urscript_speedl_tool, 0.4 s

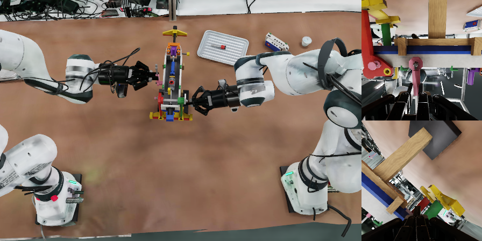R 29 1031 572, -94 34 3, 22 67 -71, 0. L -99 936 644, 100 -1 -5, 5 0 100, 14. Camera 1221, 0 90 43, 100 0 0

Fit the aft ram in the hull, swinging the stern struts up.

speedl(in_tool([-0.001, -0.001, 0.022, 0.00, 0.00, 0.00]), a=5) # right
rq_move(255) # right
speedl(in_tool([0.000, 0.000, 0.000, 0.00, 0.00, 0.00]), a=5) # left
rq_move(255) # left
